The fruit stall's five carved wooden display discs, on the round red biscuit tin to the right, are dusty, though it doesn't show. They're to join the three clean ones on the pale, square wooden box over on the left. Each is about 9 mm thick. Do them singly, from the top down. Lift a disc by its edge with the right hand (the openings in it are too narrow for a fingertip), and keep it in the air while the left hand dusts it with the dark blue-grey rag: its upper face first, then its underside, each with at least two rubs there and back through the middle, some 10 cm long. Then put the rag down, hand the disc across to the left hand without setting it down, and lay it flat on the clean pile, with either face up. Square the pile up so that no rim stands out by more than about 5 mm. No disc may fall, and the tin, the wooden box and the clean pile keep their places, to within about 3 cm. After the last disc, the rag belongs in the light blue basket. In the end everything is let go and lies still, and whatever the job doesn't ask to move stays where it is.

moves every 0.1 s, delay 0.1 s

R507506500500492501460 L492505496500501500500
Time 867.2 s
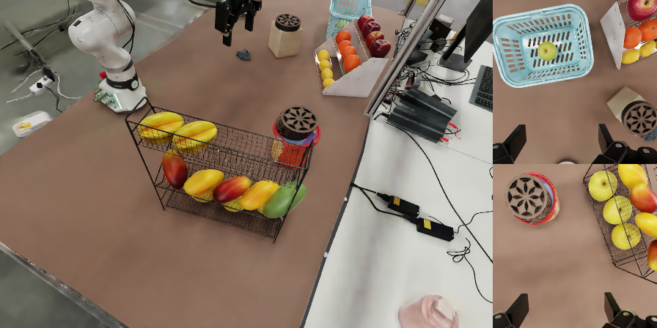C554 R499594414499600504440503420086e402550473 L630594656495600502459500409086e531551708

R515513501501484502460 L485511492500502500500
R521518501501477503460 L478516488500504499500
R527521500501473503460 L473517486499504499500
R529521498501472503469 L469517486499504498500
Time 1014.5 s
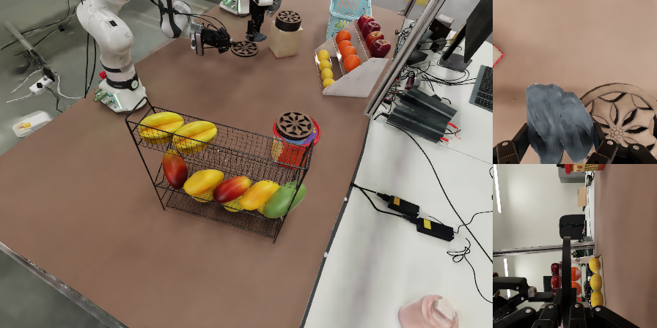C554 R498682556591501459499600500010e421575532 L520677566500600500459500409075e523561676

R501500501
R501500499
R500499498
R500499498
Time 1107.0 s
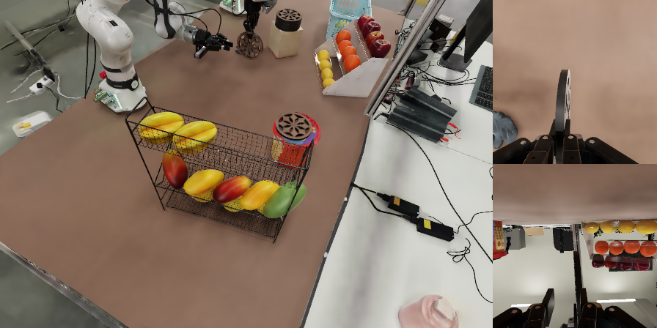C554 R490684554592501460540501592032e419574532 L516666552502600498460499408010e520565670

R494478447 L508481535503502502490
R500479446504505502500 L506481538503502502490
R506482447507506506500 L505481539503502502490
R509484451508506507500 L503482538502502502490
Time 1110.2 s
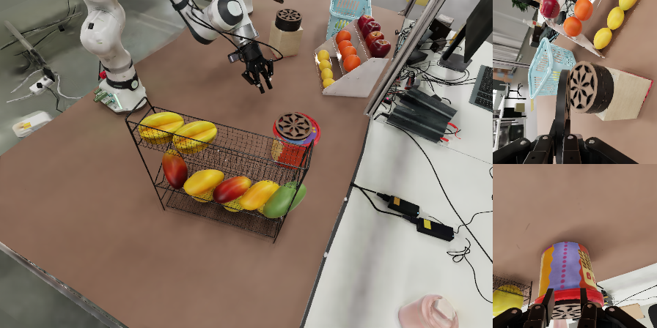C554 R531668455543574448583490555032e408551483 L531637599580548537467586461010e505558677

R532496465510504508500 L516511512517508486490
R532496467510504508500 L516511510516508487490
R533495465510504508500 L516512509517508487490
R534495463509504508500 L517512508517508486490
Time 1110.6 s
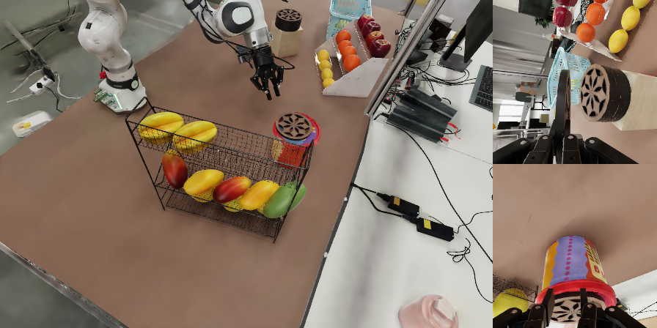C554 R537666444534582453587492549032e414554481 L536640602588533536476593473010e505560674

R532495465508504508500 L516510507516507487490
R532495465508505509500 L516511507517507486490
R531496467509505509500 L515511507517507486490
R530496469509504508500 L515510506516507487490
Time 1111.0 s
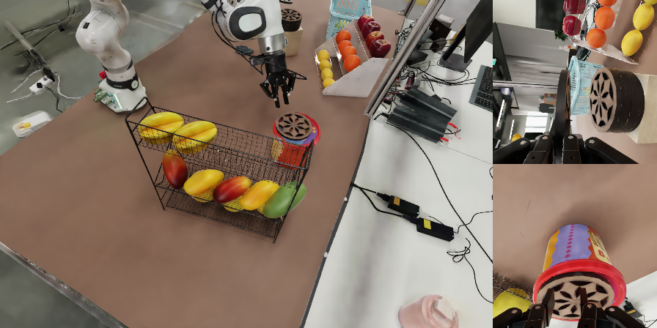C554 R544665432525587458590495543032e421557478 L541644603593517532488598485010e505563670

R525497479507502506500 L510507505513505490490
R523498483506502506500 L509506505511503493490
R520498488506501506500 L509504505509502495490
R519498490506501505500 L509503505508502496490
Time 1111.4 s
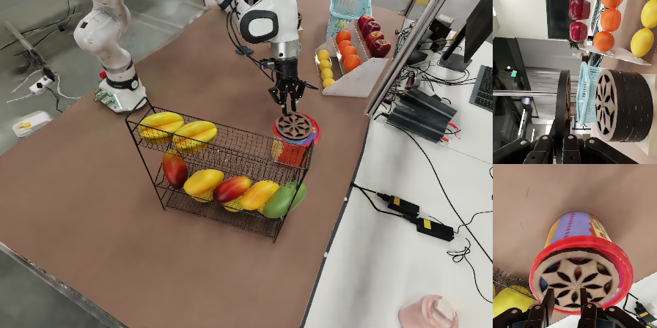C554 R548664424518590461592498539032e427562474 L544647604596507528495600493010e505565668

R518497491506501504500 L508503505507501496490
R516497493506501504500 L507504504507501497490
R514498495505500503500 L506504504506501497490
R513498497505500503500 L506504504506501497490
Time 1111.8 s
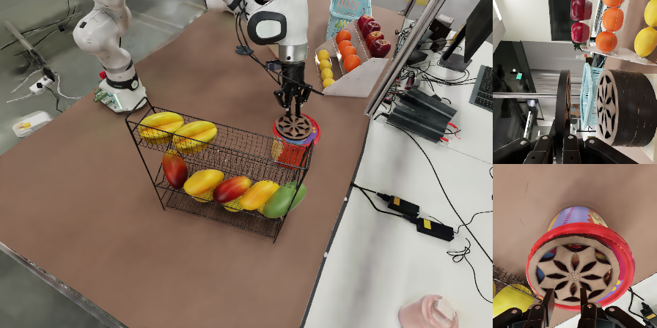C554 R551664420515592464593500537032e431565472 L546648605596504528497600495010e505565667

R512498498505499503500 L505504504506501497490
R512498498505499503500 L505505504506501498490
R511497500505499503500 L505504503505500498490
R510498502504499502500 L503503503505500498490
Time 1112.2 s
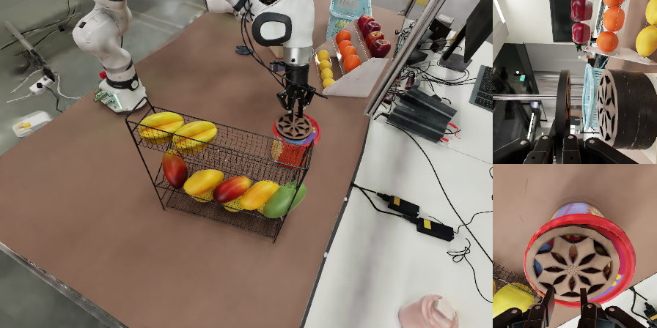C554 R553663417512593465593501536032e433567471 L547649605596502527499600497010e506566667

R509498505504499501500 L503503502504500499490
R507499507504498501500 L502502502504500499490
R506499508504498501500 L501502502504500499490
R505498508504498501500 L501502502504500499490
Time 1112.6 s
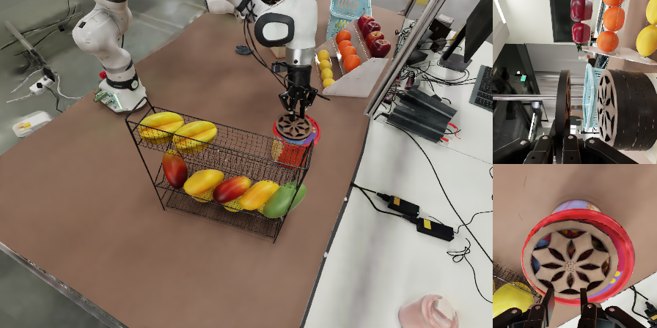C554 R554664417512593466593501536032e434568470 L548649605596502527499600497010e506566666

R504498506503499501500 L501501502504500499490
R503498503 L501500501504500499490
R502500501
hold
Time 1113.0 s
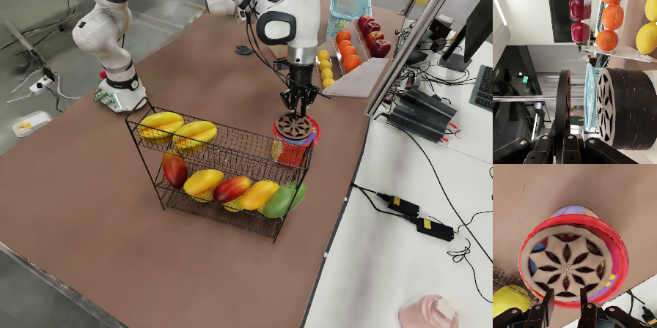C554 R555663418512594469593501536032e435568470 L548650606596500527500600500010e506567666

L499498500
hold
hold
hold
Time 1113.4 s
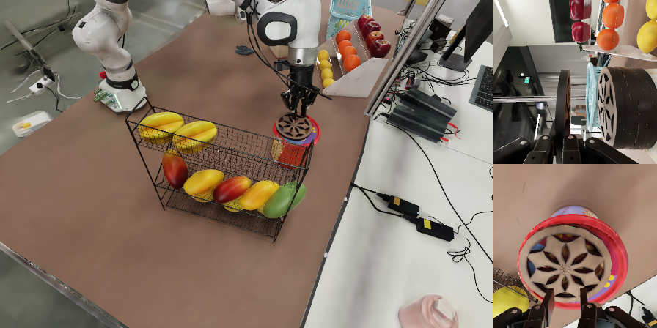C554 R555663418511594469593501536032e436570469 L548649606596500527500600501010e506567665

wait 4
R503501488 L500507500
R507504477 L500514499
R511507466 L500522499
R514510461 L500528498
R513509471 L500525498
R514510474 L499527496
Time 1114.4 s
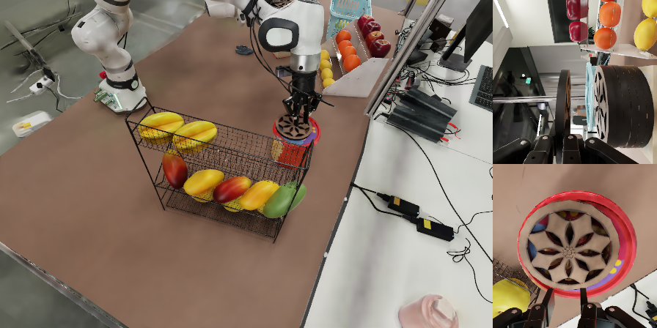C554 R556664409512594468593501536032e437572467 L548653606596499527500600503010e506568664

R514509479 L499527496497500501490
R513508480 L499528495496500501490
R511506485 L499523495496500501490
R510507487 L500519495497500501490
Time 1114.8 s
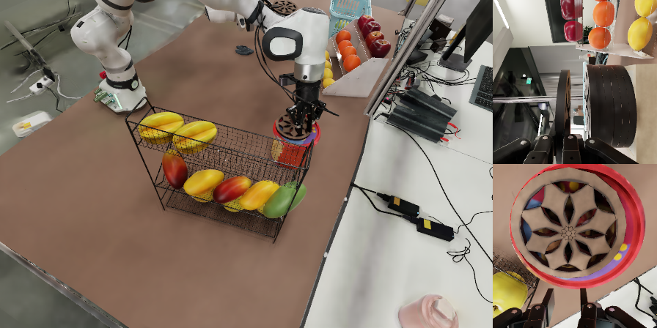C554 R559667402512594468593501536032e441577463 L548659607596498527501600503010e506571661

R509508489 L500516495497500502490
R508508491 L500513495497500502490
R507509491 L499512496496500502490
R506508492 L499512496496500502490
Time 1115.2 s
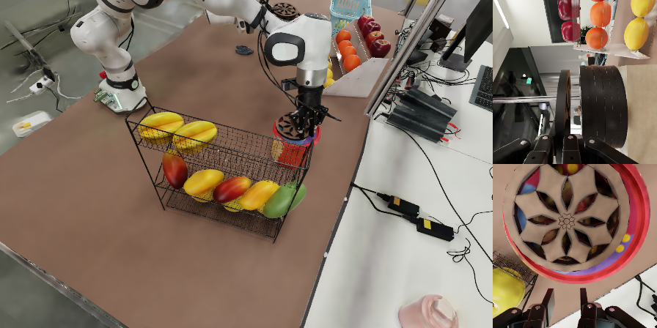C554 R561668399512594468593501536032e443580462 L548660606596498527501600504010e506573659

R506508492 L499513496496500502490
R506507492 L499513496497500502490
R506506494 L499513496497500502490
R505504496 L500512496497500502490
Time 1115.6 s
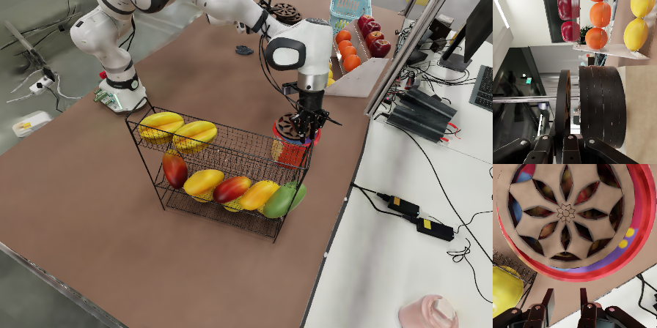C554 R562670396511594468593501536032e444582461 L548661606596498527501600503010e506573659

R504503499 L500512496497500502490
R503502500 L500511496497500502490
R502501501 L500511496497500502490
R502501501 L499509497497500501490
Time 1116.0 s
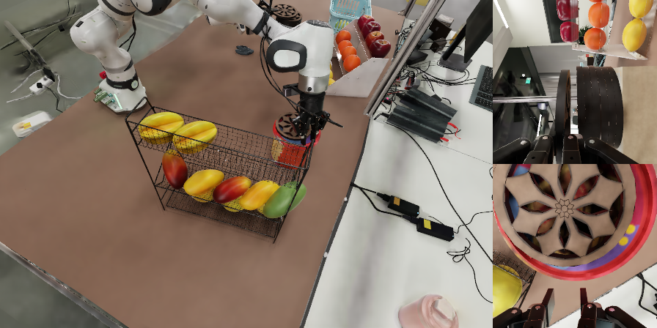C554 R562671396512594468593501536032e445583460 L548662606596499527501600503010e506574659

L500506498
L500504499
L500501500
hold
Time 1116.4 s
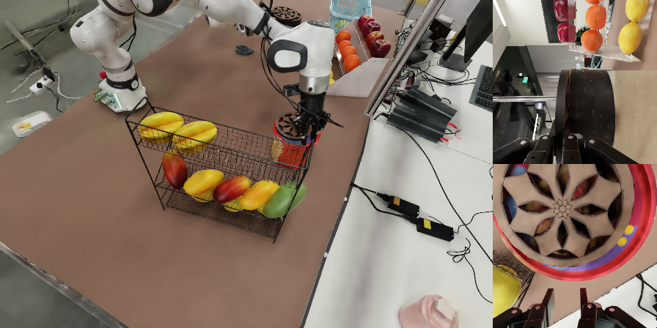C554 R563671396512594469593501536032e445584460 L548664605596500527500600500010e506575658

hold
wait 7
L500499501500500500522
L500499501500500500522
L500499501500500500522
